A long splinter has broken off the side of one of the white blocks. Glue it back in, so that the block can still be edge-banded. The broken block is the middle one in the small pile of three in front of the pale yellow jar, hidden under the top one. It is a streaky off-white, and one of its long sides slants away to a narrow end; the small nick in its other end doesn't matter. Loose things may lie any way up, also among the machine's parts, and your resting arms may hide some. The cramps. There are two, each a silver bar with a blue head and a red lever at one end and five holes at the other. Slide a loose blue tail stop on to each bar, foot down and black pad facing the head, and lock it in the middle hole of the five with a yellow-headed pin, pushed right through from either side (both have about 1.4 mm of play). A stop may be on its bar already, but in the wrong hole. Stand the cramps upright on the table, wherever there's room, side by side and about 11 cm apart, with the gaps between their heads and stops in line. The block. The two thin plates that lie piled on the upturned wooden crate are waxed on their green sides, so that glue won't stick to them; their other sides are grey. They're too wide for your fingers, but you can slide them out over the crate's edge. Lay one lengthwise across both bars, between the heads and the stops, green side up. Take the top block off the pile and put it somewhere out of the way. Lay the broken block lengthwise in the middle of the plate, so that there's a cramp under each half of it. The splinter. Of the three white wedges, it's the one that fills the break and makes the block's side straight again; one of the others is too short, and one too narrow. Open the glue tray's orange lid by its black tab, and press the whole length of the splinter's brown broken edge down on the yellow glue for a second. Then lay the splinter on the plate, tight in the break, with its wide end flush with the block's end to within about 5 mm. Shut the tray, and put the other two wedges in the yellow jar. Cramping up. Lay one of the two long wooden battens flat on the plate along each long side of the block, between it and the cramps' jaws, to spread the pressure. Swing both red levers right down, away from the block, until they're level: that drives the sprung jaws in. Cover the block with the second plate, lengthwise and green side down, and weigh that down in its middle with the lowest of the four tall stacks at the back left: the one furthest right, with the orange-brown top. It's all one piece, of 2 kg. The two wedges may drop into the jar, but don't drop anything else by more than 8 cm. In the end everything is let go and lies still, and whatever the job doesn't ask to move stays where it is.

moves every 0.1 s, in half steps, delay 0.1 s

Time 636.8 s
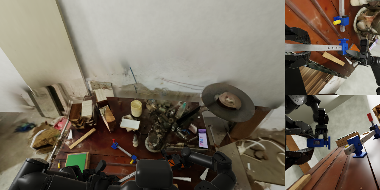C547 R497781325403510476518591463026e617729312 L464785310576565506542458420020e385664288

R483500489
R485500490
R485500490
R486500491
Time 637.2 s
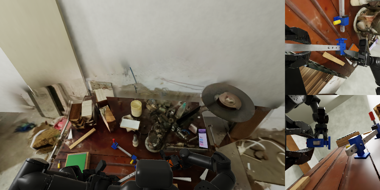C547 R494781324403510476518591463026e616730312 L464785310576565506542458420020e385664288

R488500493
R488500493
R489500494
R489500494
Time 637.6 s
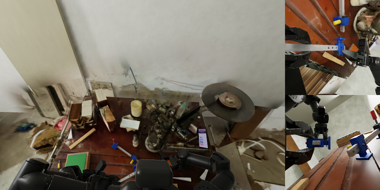C547 R492781322403510476518591463026e616731312 L464785310576565506542458420020e385664288

R491500495
R491500495
R491500495
R491500495
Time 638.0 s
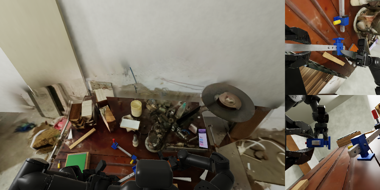C547 R490781321403510476518591463026e615732312 L464785310576565506542458420020e385664288

R491500495
R491500495
R491500495
R491500495
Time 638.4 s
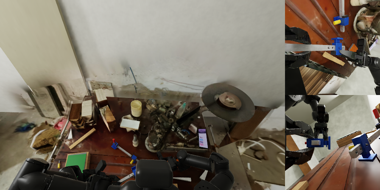C547 R489781321403510476518591463026e615732312 L464785310576565506542458420020e385664288

R489500494
R493500495
R497500497
hold
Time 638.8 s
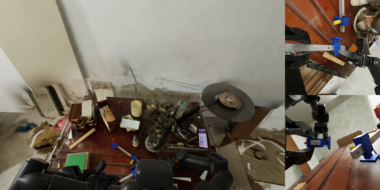C547 R487781320403509476518591463026e614733313 L464785310576565506542458420020e385664288

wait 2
R500500500500500500514
R500500500500500500514
R500500500500500500512
R500500500500500500506
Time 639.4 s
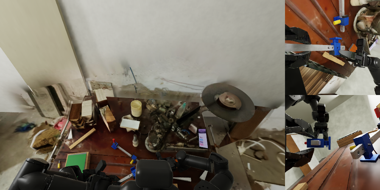C547 R487781320403509476518591463035e614733312 L464785310576565506542458420020e385664288

hold
hold
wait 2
R507500503
R514498503
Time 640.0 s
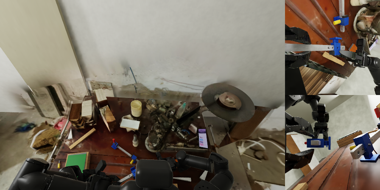C547 R487781319403509475518591463038e615732312 L464785310576565506542458420020e385664288

R519500507
R520500510
R515500510
R527488512
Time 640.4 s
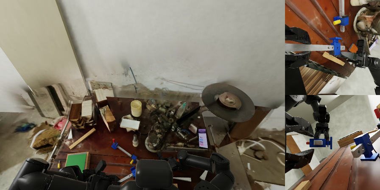C547 R490780320404509475518591462038e616731312 L464785310576565506542458420020e385664288

R541474516
R530480516
R511492511
R503498503
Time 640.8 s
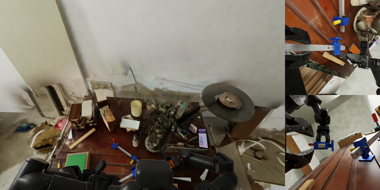C547 R495777321403509476518591462038e619728310 L464785310576565506542458420020e385664288

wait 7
L492502505498496499490
L482504513497492497490
L475506516497488497490
L475508516496488499490
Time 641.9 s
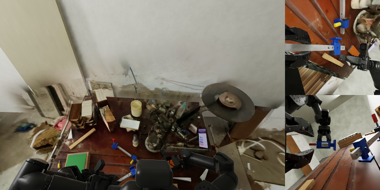C547 R496777322403509476518591463038e619728310 L462785312576564508544457422020e385665288

R492492493500500500495 L481506510496492499490
R487486484500500500495 L491502507
R482480478 L493500506499496497490
R484480479 L493500506
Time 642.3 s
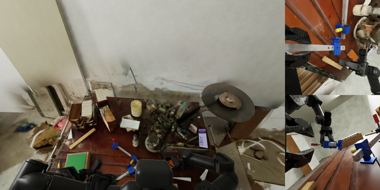C547 R494776320403510476518591463035e620728310 L459786313577563510548455425020e384665288

R483480477 L492502505500496500490
R483480477 L493502506
R483482477 L493502506500496500490
R484482479 L493500506
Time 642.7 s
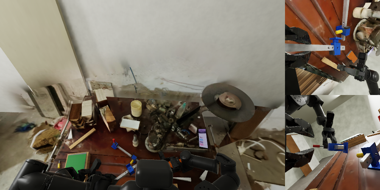C547 R491772317403510476518591463034e621727309 L457786314577563512549454426020e384665288

R482484478506498502500 L491500507499496497490
R481486478512496502500 L487502512497494497490
R479486477514496503500 L485504511498492499490
R482488480512496502500 L488502508
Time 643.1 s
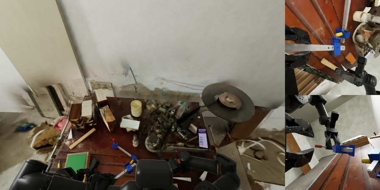C547 R488769314404510475518593469034e621727308 L456786316577562513551452428020e384666287

R484492481520494503500 L485504511498492499490
R482494485532490506500 L478504518497490497490
R480490484535490509500 L474504518497488497490
R480492486538490508500 L474504518497488497490
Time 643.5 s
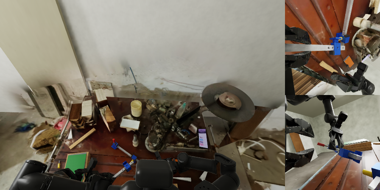C547 R485769311405513473517598487034e620728309 L452787318577562517555450433020e384666287

R482494487536490507500 L475506516496490499490
R481494488536490507500 L476506519496490499490
R480496490536490507500 L485504511498494499490
R478496490536490507500 L494502504
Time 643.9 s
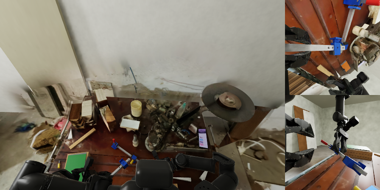C547 R481769309406517470513598515034e619728311 L448788321576561521559448438020e383667287

R480498490536490507500
R480498490538488508500
R479500492538490508500
R479500494536490507500
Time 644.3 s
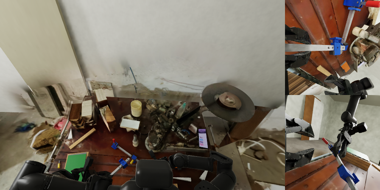C547 R478770308407522469507590543034e617729313 L447788321576561521559448438020e383667287

R481502493534490506500
R482504497536490507500
R482504497536488507500
R482504497536488507500
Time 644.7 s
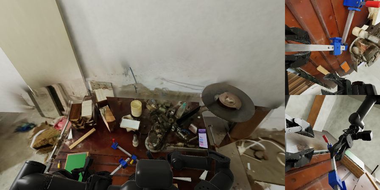C547 R475772309408526469500576565034e614730315 L447788321576561521559448438020e383667287

R481504499536490507500
R484506498536490507500
R485506499536490507500
R485506499536488507500
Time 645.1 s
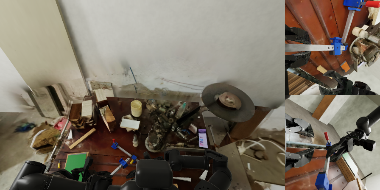C547 R472774310409531471492555583034e612730317 L447788321576561521559448438020e383667287

R485508499536488507500
R485508501536490507500
R485508501535490505500
R486506503535490505500
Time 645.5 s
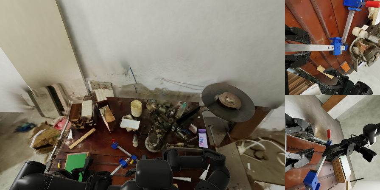C547 R469777312410534474484530594034e610731318 L447788321576561521559448438020e383667287

R485506505536490507500
R488508504536490507500
R487510506537490505500
R488508510537490505500
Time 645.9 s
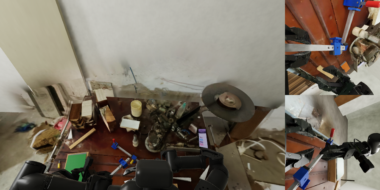C547 R467778314410537477476503597034e608731320 L447788321576561521559448438020e383667287

R488508510536490507500
R489510511535490505500
R489510511535490505500
R489506513536490507500
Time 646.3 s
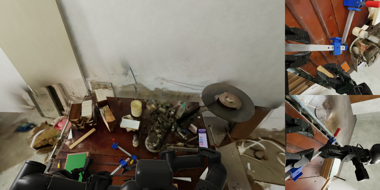C547 R465780317410540481470476592034e606730322 L447788321576561521559448438020e383667287

R489508511537490505500
R489508511535490505500
R492502505520494503500
R495504507518496503500
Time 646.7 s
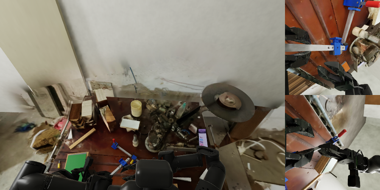C547 R463781320410540486466453581034e604729324 L447788321576561521559448438020e383667287

R495504509524494505500
R493504506522494504500
R493504506520494503500
R494502504520494503500
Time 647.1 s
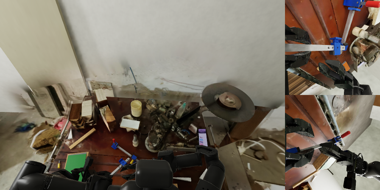C547 R462782323409540489465439571034e603728325 L447788321576561521559448438020e383667287

R495504507518494503500
R494502504516494502500
R496502505516496502500
R495502502516496504500
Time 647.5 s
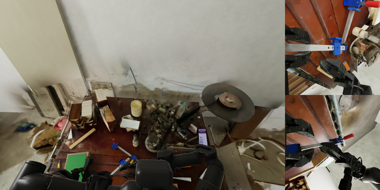C547 R461782325409540491463430561034e602728327 L447788321576561521559448438020e383667287

R495502502514496503500
R496502505515494501500
R497500503512496502500
R496500505514496503500
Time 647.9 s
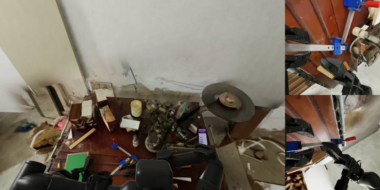C547 R460783326408539493463423552034e601727328 L447788321576561521559448438020e383667287

R497502503515496501500
R496502505516496502500
R495502502516494504500
R496502500512496502500
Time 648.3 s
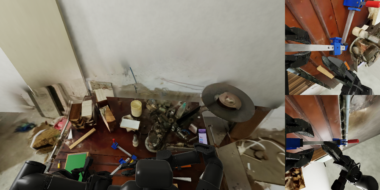C547 R460783328408538495463417542034e601726328 L447788321576561521559448438020e383667287

hold
R498500495
R498498493
R498498493
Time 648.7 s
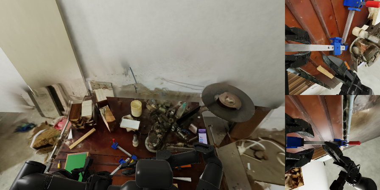C547 R459783329408538496463415538034e600726329 L447788321576561521559448438020e383667287

R500498496
hold
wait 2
R492504499
R485508499
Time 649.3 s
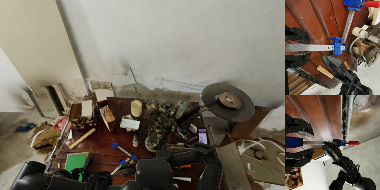C547 R459783328408538495463415538034e600726329 L447788321576561521559448438020e383667287

R482512502
R484510503
R487510501501502498500
R487508501
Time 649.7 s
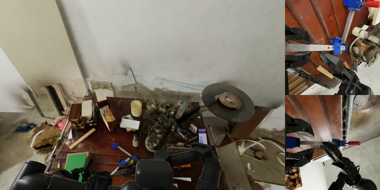C547 R456784328408538495463415538034e597727330 L447788321576561521559448438020e383667287

R487506500
R489506500
R490508503
R490506503
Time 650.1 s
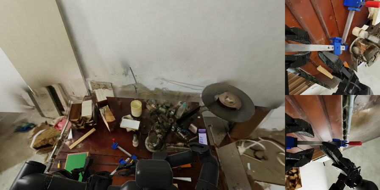C547 R454785328408538496463415538034e595728331 L447788321576561521559448438020e383667287

R490506503
R492504503
R490504503
R492504503
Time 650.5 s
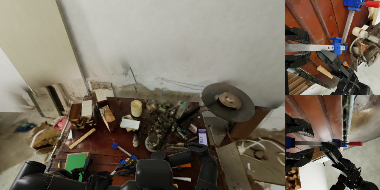C547 R452786328408538496463415538034e593729331 L447788321576561521559448438020e383667287

R493504502
R492504503
R490504503
R490504503
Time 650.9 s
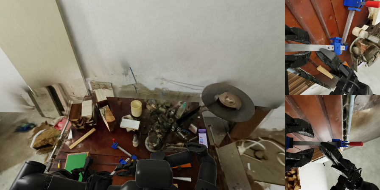C547 R450787327408538496463415538034e591730331 L447788321576561521559448438020e383667287

R492504503
R496502505501502498466
R499500504501502498466
R498498499500500500475
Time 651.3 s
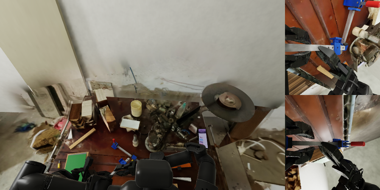C547 R449787328408539496463415538019e590730332 L447788321576561521559448438020e383667287

R500500500500500500489
R500500500500500500489
R500500500500500500489
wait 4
L500500500501500498514
L500500500501500498514
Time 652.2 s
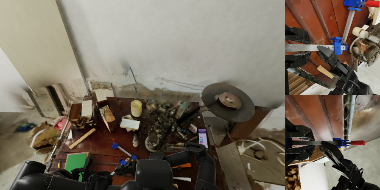C547 R449787328408539497463415538012e590730332 L447788321576561521559448438020e383667287

L500500500500500500512
R497496501 L497502497497500501506
R497496501 L497502497
hold
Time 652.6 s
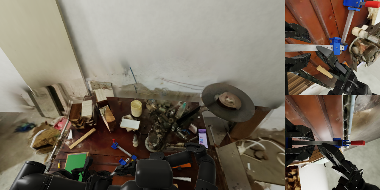C547 R450788328408540496462416538012e590730332 L447788322577561521559447438032e383667287

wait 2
L469470491
L439440481
L449460489
L479492499
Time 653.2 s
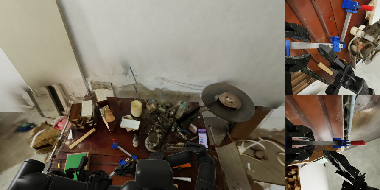C547 R449788328408539496462415538012e590730332 L441781319577560520558447438033e386661286

hold
hold
L472498511502492505500e506492500
L396492538507476520500e520470503
L298474560515460540500e541444511
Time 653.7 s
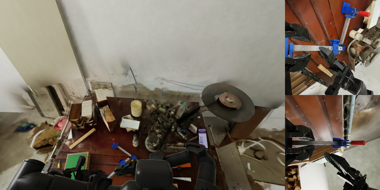C547 R449788328408539496462415538012e590730332 L435780322574562526563450440033e389657286

L226440568522454555500e557432519
L210400560525458563500e564432524
L251380543524470560500e561444525
L342404522515486544500e542464518
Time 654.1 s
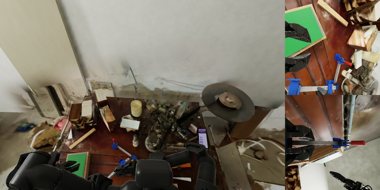C547 R449788328408539497462415538012e590730332 L384764337536575555590488458033e398646288

L437458504506496519500e520484510
L485492499
hold
hold
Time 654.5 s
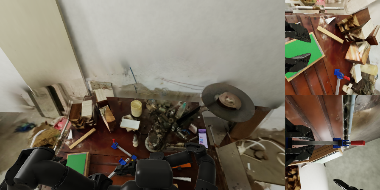C547 R449788328408539497462415538012e590730332 L370755338523576560592503461033e402643290

hold
L487508501502494501500e493506497
L452526508511478500500e467526479
L415556509520458499500e437556457
L394588503525442497500e418586446
L394616496522436493500e415608447
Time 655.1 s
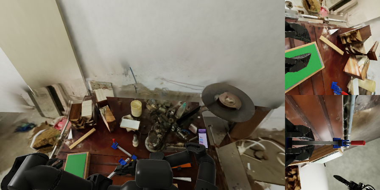C547 R449788328408539496462415538012e590730332 L357763340508570571598506483033e394650286

L414638489516438491500e424622457
L441640491512446492500e439622469
L471622493505460491500e460604483
L490578498502476494500e479566492
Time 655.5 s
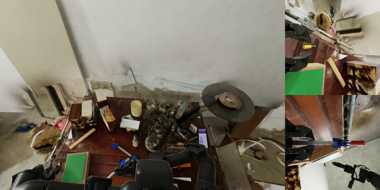C547 R449788328408539496462415538012e590730332 L340790337479564574597502525033e381672278

L497530501501490498500e493526497
L501504503
L499498502
hold
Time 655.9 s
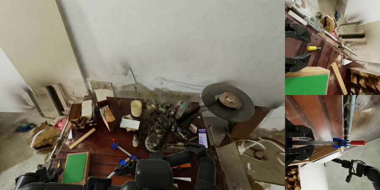C547 R449788328408539496462415538012e590730332 L339797337475564573595500532033e378679277

hold
L496520516
L493542529
L498542533
L496530526
L494520517
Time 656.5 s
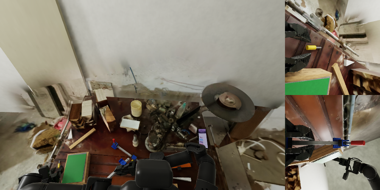C547 R449788328408539496462415538012e590730332 L339803341475564573595500532033e377685279

L497518514
L499508508502498501467
L500502504502498501467
L501500503500500500475
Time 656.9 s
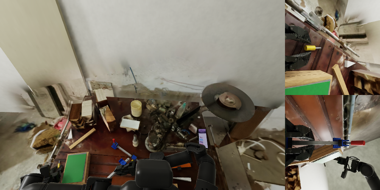C547 R449788328408539496462415538012e590730332 L338806343474563573594501533019e376688279

L502502501500500500486
L502502501500500500486
L502502501500500500486
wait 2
L502488501
L502474501
L497440501
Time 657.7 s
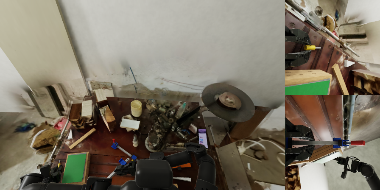C547 R449788328408539496462415538012e590730332 L338805343474564573594501533014e377686279

L495414502
L494438504
L496476505
hold
